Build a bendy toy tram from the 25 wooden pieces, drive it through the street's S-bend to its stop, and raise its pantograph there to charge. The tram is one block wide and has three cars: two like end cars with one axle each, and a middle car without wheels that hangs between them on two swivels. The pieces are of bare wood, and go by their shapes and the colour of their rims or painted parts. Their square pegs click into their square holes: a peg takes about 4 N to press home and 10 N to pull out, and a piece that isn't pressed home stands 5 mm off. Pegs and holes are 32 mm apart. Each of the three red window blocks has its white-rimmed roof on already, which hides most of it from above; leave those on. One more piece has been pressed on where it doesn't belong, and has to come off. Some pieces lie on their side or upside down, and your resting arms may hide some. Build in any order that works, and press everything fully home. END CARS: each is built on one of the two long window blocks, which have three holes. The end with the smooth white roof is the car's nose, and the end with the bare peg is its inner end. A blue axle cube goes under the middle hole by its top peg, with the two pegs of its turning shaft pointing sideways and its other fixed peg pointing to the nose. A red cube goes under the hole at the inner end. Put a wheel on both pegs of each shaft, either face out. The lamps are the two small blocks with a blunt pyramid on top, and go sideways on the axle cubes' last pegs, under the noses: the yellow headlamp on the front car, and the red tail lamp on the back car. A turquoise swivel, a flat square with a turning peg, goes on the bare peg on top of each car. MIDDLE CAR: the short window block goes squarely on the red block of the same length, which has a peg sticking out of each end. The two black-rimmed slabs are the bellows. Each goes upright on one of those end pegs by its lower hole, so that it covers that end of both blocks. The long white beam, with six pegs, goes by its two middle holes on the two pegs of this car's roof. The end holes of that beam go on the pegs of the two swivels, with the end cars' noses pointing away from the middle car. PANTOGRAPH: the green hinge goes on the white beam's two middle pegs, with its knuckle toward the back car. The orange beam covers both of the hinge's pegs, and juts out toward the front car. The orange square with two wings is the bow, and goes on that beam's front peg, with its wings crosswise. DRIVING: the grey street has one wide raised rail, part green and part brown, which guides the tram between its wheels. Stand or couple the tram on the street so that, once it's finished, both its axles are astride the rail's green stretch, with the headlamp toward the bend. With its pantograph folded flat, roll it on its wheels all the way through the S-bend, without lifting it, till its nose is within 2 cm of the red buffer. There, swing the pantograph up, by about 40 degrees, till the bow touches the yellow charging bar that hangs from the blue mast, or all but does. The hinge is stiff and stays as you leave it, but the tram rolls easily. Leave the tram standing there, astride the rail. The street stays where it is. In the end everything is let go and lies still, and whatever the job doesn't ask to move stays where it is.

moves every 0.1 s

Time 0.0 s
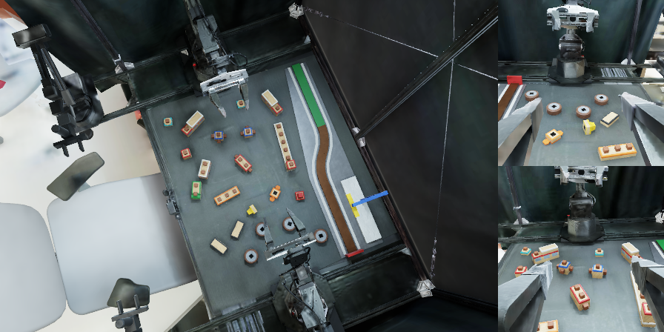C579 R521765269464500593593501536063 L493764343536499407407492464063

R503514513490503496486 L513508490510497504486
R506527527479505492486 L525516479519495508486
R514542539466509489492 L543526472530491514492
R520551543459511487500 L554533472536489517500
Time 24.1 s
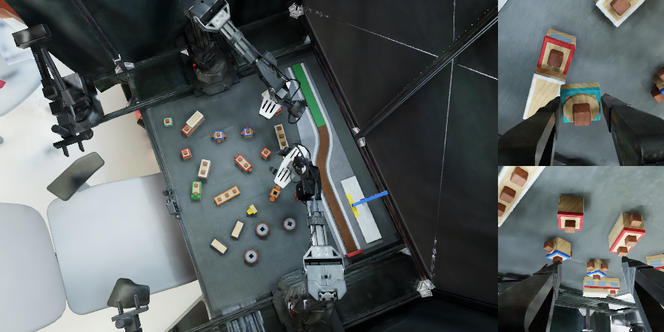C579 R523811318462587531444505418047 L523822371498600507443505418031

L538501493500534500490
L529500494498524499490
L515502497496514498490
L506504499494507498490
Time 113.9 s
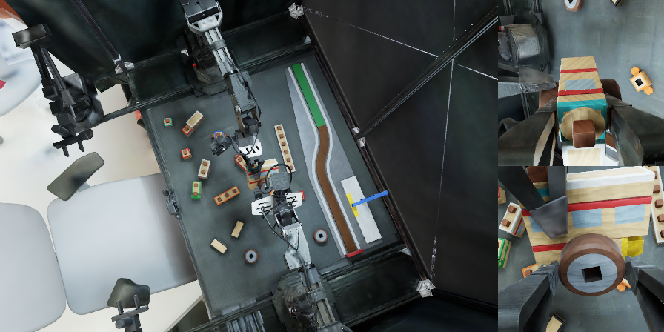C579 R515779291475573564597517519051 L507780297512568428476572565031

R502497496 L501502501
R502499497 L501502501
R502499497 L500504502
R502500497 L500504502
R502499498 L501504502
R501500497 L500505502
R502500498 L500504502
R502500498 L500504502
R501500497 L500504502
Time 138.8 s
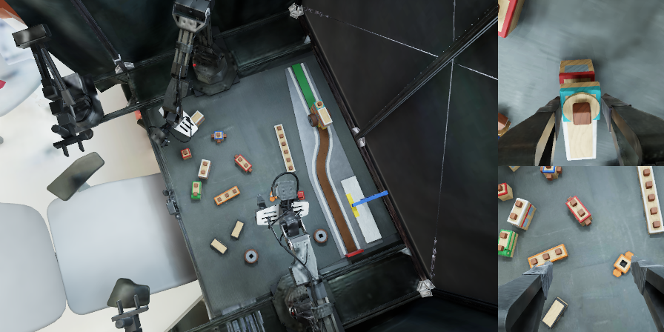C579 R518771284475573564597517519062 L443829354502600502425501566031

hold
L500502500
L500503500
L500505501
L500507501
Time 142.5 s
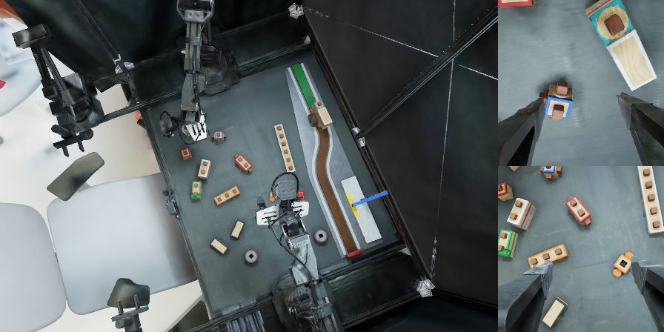C579 R518771284475573564597517519062 L460817349501600502473499596059

L532494493498527502500
L533498493498523501500
L529503495498517500500
L521513496499507499500
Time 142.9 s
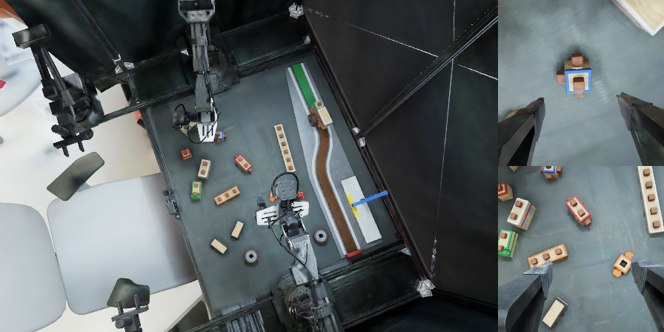C579 R518771284475573564597517519062 L470817347500600499500501600059

L516520497500499498500
L508517500
L503510503
L501506505
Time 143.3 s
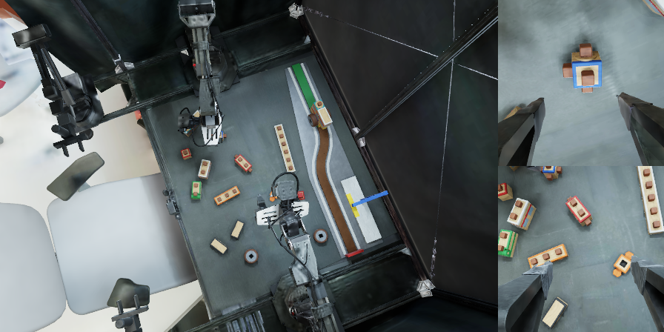C579 R518771284475573564597517519062 L473821345502600498500502600059

L500504504
L500504505
L500504505
L500503504
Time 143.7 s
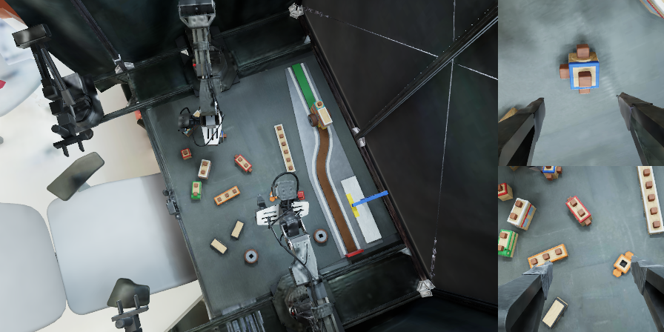C579 R518771284475573564597517519062 L473822346502600499499501600059

L500501502
hold
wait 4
L500512499
L500524499
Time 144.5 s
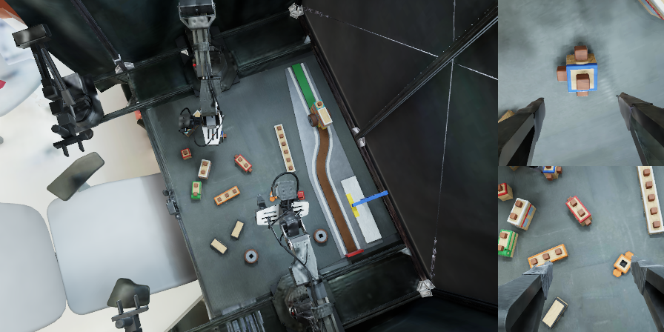C579 R518771284475573564597517519062 L473824347502600500498500600059

L499532499
L500534499
L500531499
L500527499
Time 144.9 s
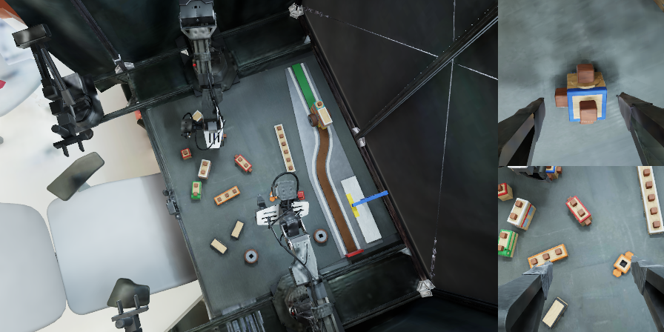C579 R518771284475573564597517519062 L473836346502600500498500600059

L500516500
L500507500
L500502500
hold
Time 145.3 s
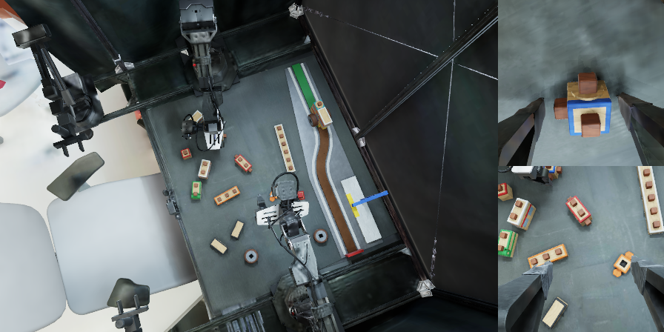C579 R518771284475573564597517519062 L473838346502600500498500600059

L500501500500501500460
L500501500500501500460
L500500500500501500460
L500500500500501500460
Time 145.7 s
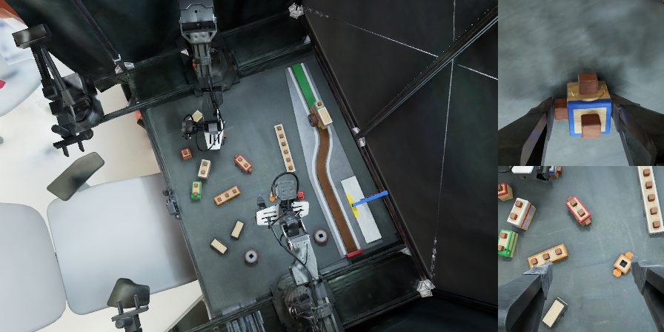C579 R518771284475573564597517519062 L473839346502600500498500600042

L500500500500501500460
L500500500500500500460
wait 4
L500487500
L500475499
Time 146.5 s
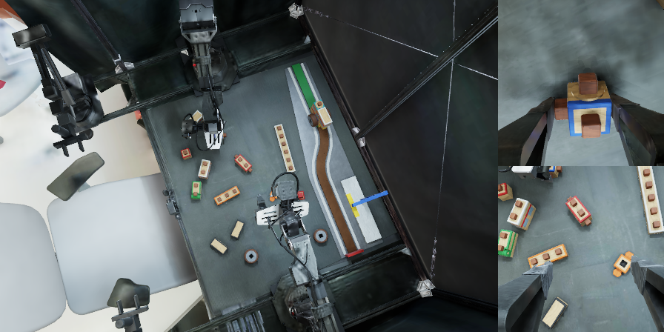C579 R518771284475573564597517519062 L473837348501600501498499600042

L499467500499509500490
L499466499497518500490
L498475499497522500490
L498484499497521500490
